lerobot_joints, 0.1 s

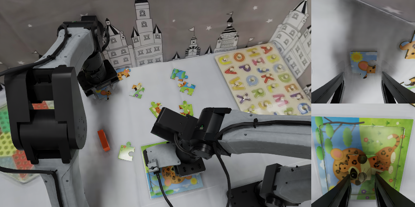R joints 52 81 41 -41 -7 -38, 135 -25 30, 0 20 -98, 100 0 0, 38. L joints -13 126 99 -63 0 -31, 406 134 28, -2 1 -100, 30 -95 -1, 56. Camera 7 67 684, 43 -11 -90, -25 -97 0
{"right_j1.pos": 51.6, "right_j2.pos": 81.5, "right_j3.pos": 41.0, "right_j4.pos": -40.5, "right_j5.pos": -7.1, "right_j6.pos": -37.9, "right_grip.pos": 38, "left_j1.pos": -13.3, "left_j2.pos": 126.4, "left_j3.pos": 98.7, "left_j4.pos": -63.5, "left_j5.pos": 0.0, "left_j6.pos": -30.8, "left_grip.pos": 57}

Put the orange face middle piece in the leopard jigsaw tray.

{"right_j1.pos": 51.8, "right_j2.pos": 82.5, "right_j3.pos": 40.1, "right_j4.pos": -39.5, "right_j5.pos": -6.6, "right_j6.pos": -36.9, "right_grip.pos": 26, "left_j1.pos": -13.3, "left_j2.pos": 126.4, "left_j3.pos": 98.7, "left_j4.pos": -63.5, "left_j5.pos": 0.0, "left_j6.pos": -30.8, "left_grip.pos": 57}
